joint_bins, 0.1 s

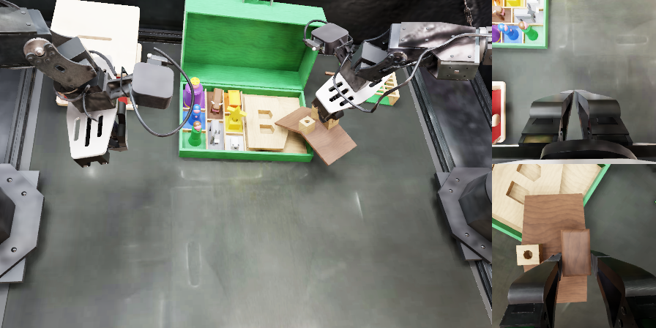R joints -21 4 19 -9 59 39, 170 -126 108, 17 5 -98, 54 -84 4, 28. L joints 22 -35 48 -7 57 26, 67 237 153, 0 -38 -93, -100 0 0, 0. Camera -260 191 700, 46 -21 -86, -10 -98 19

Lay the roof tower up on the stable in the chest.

132 133 123 120 130 149 70 128 128 128 128 128 128 0
